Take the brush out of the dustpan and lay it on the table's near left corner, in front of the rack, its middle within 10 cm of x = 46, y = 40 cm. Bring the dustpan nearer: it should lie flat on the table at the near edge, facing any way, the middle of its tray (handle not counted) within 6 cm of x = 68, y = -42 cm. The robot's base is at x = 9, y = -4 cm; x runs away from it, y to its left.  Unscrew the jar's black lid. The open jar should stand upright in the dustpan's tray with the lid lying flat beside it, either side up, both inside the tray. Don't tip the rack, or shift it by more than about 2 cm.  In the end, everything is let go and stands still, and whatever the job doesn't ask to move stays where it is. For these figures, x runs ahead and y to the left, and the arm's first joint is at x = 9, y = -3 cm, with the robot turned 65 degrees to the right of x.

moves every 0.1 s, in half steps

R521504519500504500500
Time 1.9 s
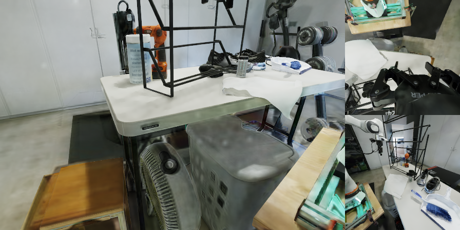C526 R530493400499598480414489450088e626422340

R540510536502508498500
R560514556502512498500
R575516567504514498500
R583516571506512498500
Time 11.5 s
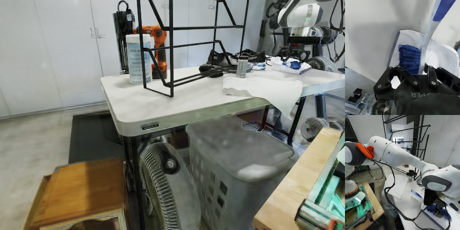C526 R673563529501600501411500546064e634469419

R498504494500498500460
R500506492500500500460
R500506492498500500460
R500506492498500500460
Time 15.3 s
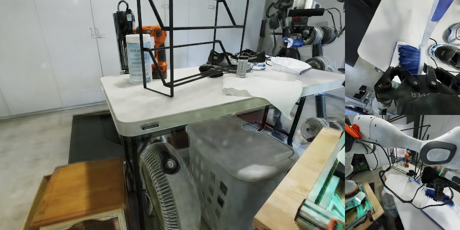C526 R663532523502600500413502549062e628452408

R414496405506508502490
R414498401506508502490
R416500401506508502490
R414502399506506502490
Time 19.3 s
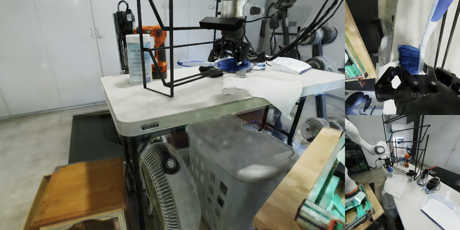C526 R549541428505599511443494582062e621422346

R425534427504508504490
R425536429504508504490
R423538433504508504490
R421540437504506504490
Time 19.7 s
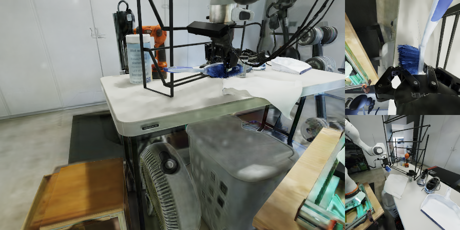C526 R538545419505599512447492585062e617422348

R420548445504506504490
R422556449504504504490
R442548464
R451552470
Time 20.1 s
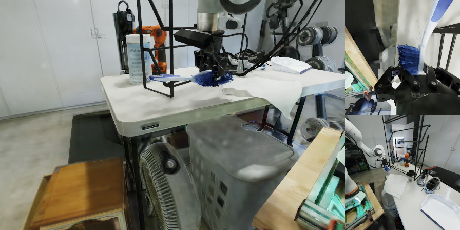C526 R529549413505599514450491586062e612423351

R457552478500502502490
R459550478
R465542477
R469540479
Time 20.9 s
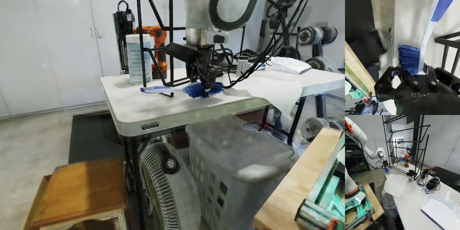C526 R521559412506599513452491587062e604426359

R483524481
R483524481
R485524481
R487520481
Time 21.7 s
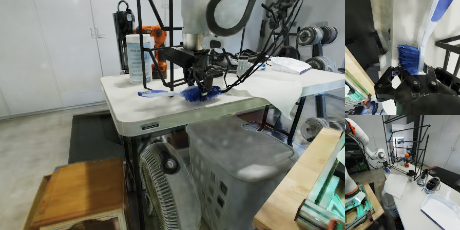C526 R519562412506599513451491587062e601427362

R495508480502496504490
R499508480
R503508484
R506504492
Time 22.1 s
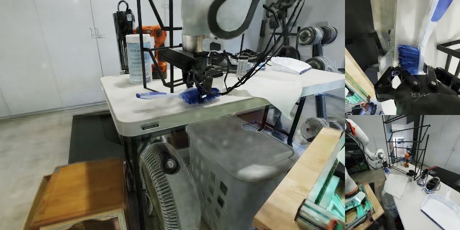C526 R518563409504599514450490586062e600427362

R506500498
R504496502
R504496502
R504496502
R504496502
R504496502
R504496502
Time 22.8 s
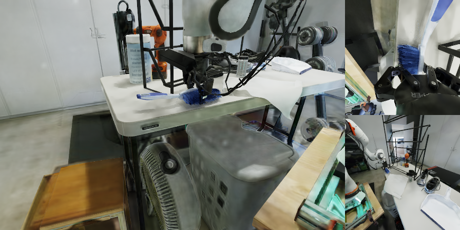C526 R518564409504599514450490586062e601427361

R502496502
R502498502
hold
hold
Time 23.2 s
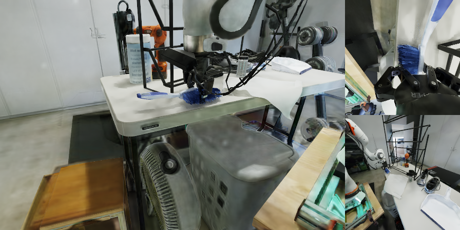C526 R518563409504599514450490586062e601427361

hold
R500500502500500500514
R500500502500500500512
R500500500500500500512
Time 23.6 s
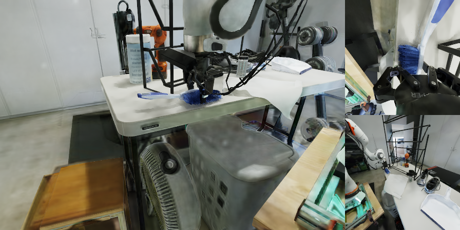C526 R519563409504599514450489586071e601427361

R500500500498500500506
hold
hold
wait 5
R498480494
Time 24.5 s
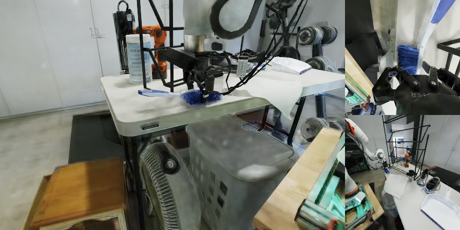C526 R519563409504599514450490586074e602427361

R498458492
R504430492
R514408489500496498500
R534402495500492496500
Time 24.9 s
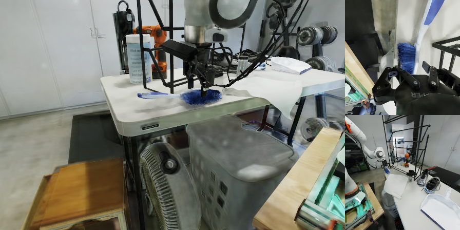C526 R519555409503599513450490586074e605425357

R552406500500488496500
R572424507500484496500
R589442514498480494500
R599454522498478494500
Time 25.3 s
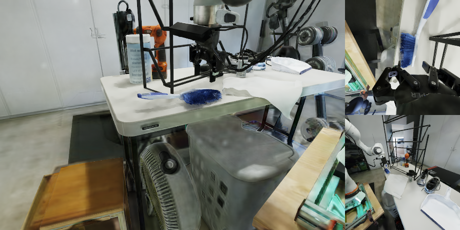C526 R526544412502599514442490581074e614423349

R601460526496476494500
R599466532496474494500
R596468536496472494500
R592472540496470494500
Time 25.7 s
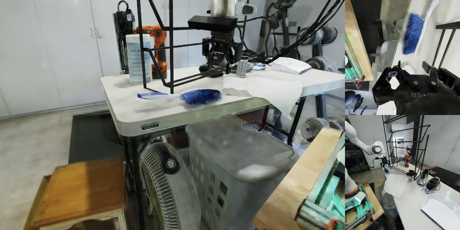C526 R538540417503599513433492574074e621422344

R588476544494468496500
R584478547494468496500
R582480549494466494500
R580482551494466494500
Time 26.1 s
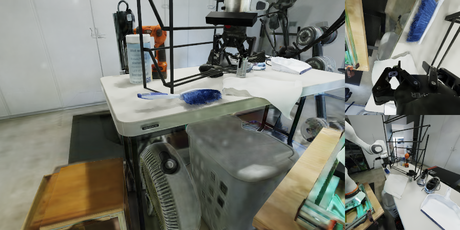C526 R550537425502599512422494562074e626422342

R580482551494464494500
R580482553494464494500
R580482553494464494500
R580480555494464494500
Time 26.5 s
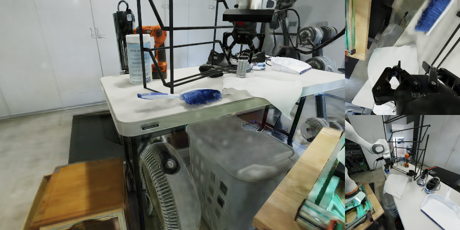C526 R563536435501599510411496545074e628422342

R578478557494464494500
R579476561496466492500
R579476563496466492500
R579478565496466492500
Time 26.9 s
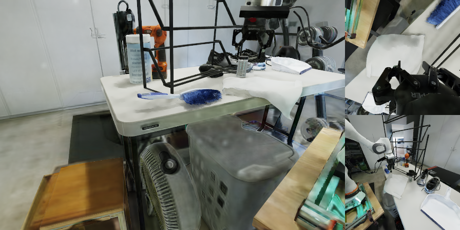C526 R573533442500600509405497531074e630422343

R579482567496466492500
R579486569496466490500
R579488571494466490500
R579492573494466490500
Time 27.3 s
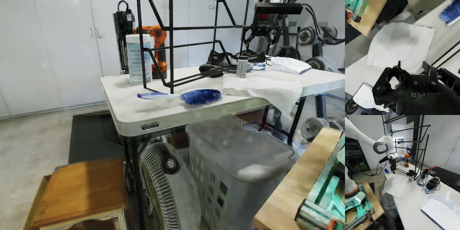C526 R585531452498600508401497512074e631422345

R579492575494468490500
R579494577494468490494
R577494575494470490494
R575494575494470492493
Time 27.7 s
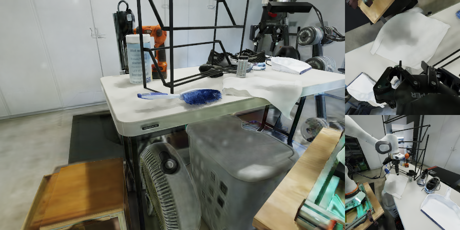C526 R597529461499600507400500496067e630422350

R573496575494470492500
R571496577492472494495
R571498577492472494500
R571498577492474494494
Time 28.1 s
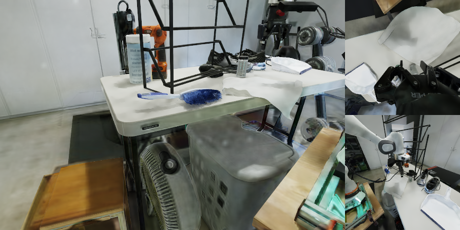C526 R607528471499600506402501481062e628423356

R571500579492474494500
R571502579492474494493
R571502579492474494500
R571502581492476494493
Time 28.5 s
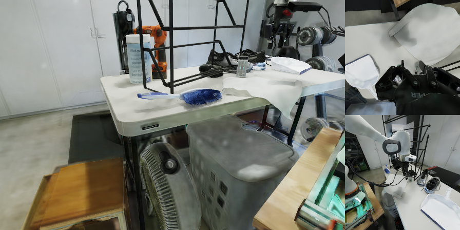C526 R618528481499600505405501468054e625424364

R571502581492476494500
R571504583492476496493
R573504583494476496500
R573504583494476496492
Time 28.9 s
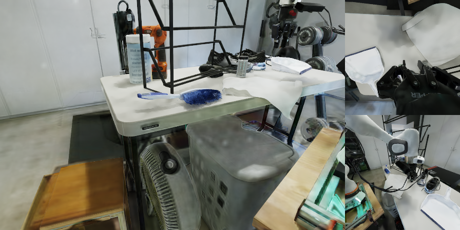C526 R627528489499600504409501458046e622427372

R573504583494476494500
R571504583492476494492
R571504583492476496500
R570510585492476496494
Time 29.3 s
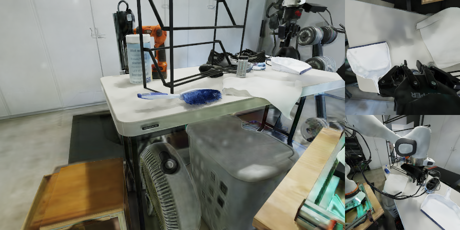C526 R640528500499600503416501446038e621432383

R570516585494478496500
R547516566494486496500
R540522560494488496500
R532524555494490498500
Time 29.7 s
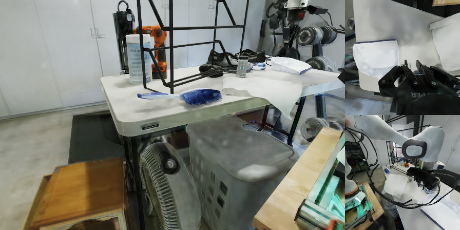C526 R649530508500600502420501440035e621437393

R530524553494492498500
R524518543496494498500
R520518537
R513518533
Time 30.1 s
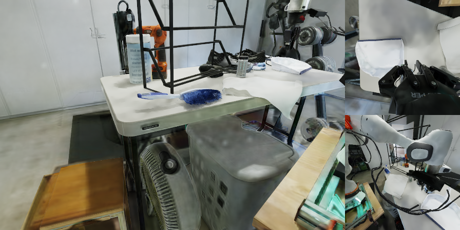C526 R653533513500600502422501437035e622442398

R511518530
R509516528
R509516526
R507514524
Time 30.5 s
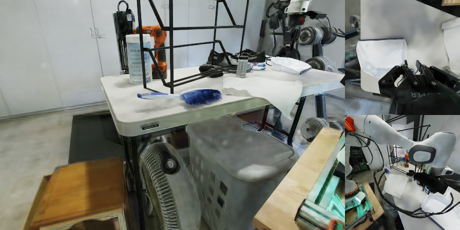C526 R655535515500600502422501437035e623444401

R507514522
R505514522
R503512520
R501510518
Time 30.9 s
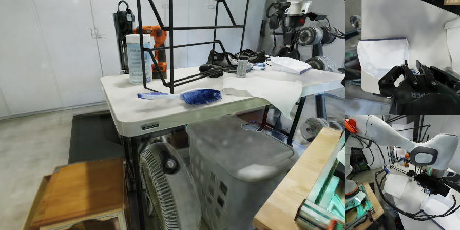C526 R657536516500600502422501437035e623446402

R499506514
R496504512
R494502510
R494502510
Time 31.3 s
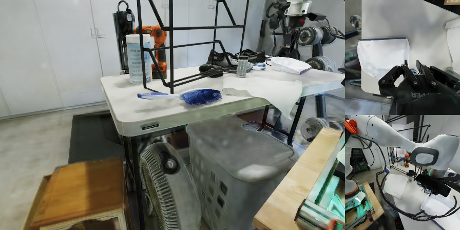C526 R657537517500600501422501437035e623446403

R496504510
R498504508
R500504504
hold
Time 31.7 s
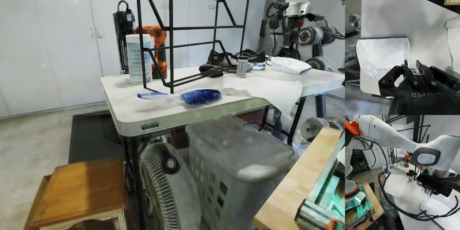C526 R656537518500600500423500436035e623448405

hold
R500496498
R498496498
R498498498
R498498496
R498498496
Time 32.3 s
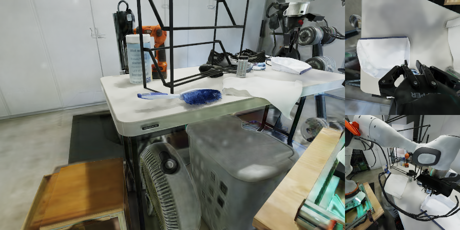C526 R656537519501600500422501437035e623448405

R498498496
R498498496
R498498496
R498498496
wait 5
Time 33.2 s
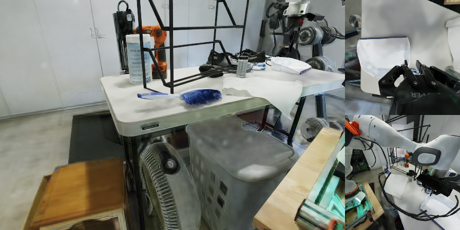C526 R656537519500600500422501437035e623448405

R500502496
R500502496
hold
hold
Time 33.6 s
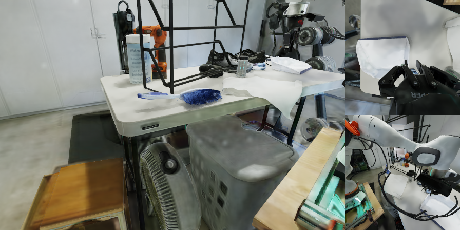C526 R656537518500600500422500437035e623448405

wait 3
R502520502
R502538502
R502562504
R504578510
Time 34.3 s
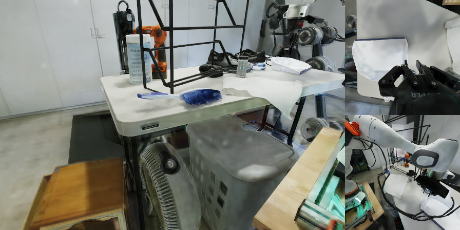C526 R655541516500600499422499437035e623448405

R507588514
R507592518
R509582520
R509570520
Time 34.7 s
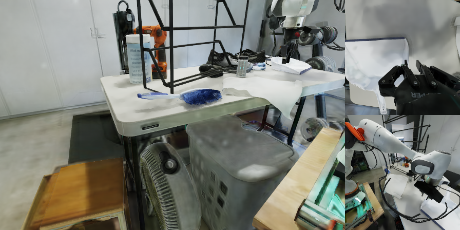C526 R655553516501600498422499437035e622451407

R511550520
R511536520
R511524520
R511516520
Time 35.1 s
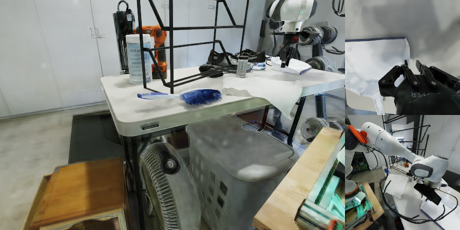C526 R655557516501600498422499438035e622452408

R511514520
R511512520
R511512520504498502465
R509512518504498502465
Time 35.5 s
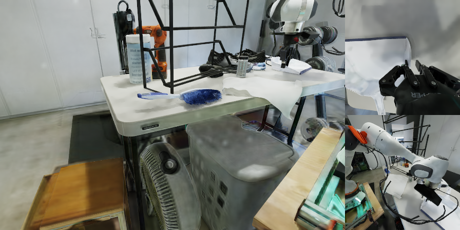C526 R656557517500600499422500438027e623453409

R507510514502498500468
R500508510500498500478
R496508506498500500487
R494508502498500500487
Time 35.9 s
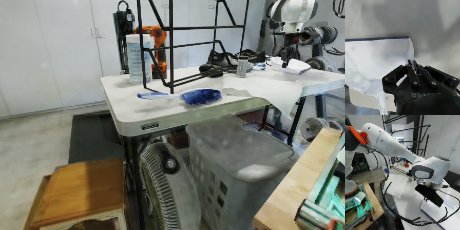C526 R657557518500600501422501437013e623453409

R496508500498500500487
R496508498
R498508498
R498508498
R498508496
R498492490
R497476482
R500476458498506500490
R501476432498510500490
R504476406498512500490
